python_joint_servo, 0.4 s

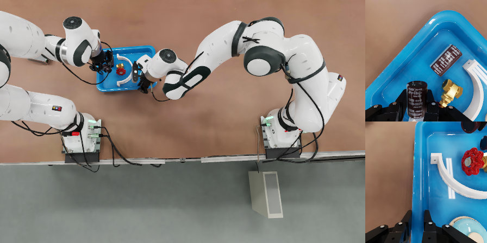R joints 53 50 21 -99 -13 173 -17, 210 223 36, -2 50 -86, 100 5 1, 21. L joints -11 -10 -15 -168 -8 157 -64, 306 398 80, -1 0 -100, 72 -69 -1, 31. Camera -238 -3 1104, 23 0 -97, -2 -100 0
right.servo_j([0.919, 0.865, 0.359, -1.723, -0.221, 3.022, -0.297])
right.gripper.move(0.021)
left.servo_j([-0.197, -0.178, -0.254, -2.930, -0.132, 2.745, -1.110])
left.gripper.move(0.031)

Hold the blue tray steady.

right.servo_j([0.932, 0.858, 0.347, -1.731, -0.218, 3.023, -0.283])
right.gripper.move(0.000)
left.servo_j([-0.198, -0.212, -0.265, -2.972, -0.157, 2.761, -1.123])
left.gripper.move(0.000)
